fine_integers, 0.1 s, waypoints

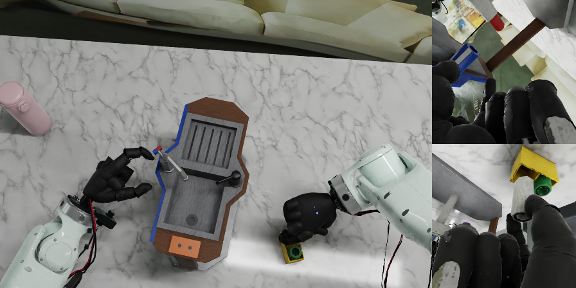R 337 -190 122, -50 -5 -87, 11 -99 0, 24, tips 17 -132 186, 12 -163 184, -10 -138 116, 10 -132 107, 20 -121 92. L 429 135 182, 5 -98 17, 100 5 -1, 48, tips -13 126 195, -9 185 200, -10 135 108, 3 134 100, 19 124 92. Camera 168 -31 1122, 34 3 -94, 8 -100 0
33682,-18966,12209,30069,1686,-8036,2393,1681,-13222,18645,1181,-16322,18447,-1027,-13803,11589,1046,-13248,10716,2010,-12117,9217,42888,13511,18172,10417,11039,-12495,4845,-1347,12566,19502,-875,18471,19994,-967,13474,10818,301,13400,10038,1935,12384,9250

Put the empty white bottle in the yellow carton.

33850,-19127,11343,29986,1631,-8135,0,1637,-13205,18665,1174,-16341,18458,-1027,-13803,11589,1043,-13248,10714,2010,-12117,9217,42922,13529,18104,10414,11044,-12488,4807,-1346,12516,19521,-892,18492,19999,-967,13474,10818,301,13400,10038,1935,12385,9249
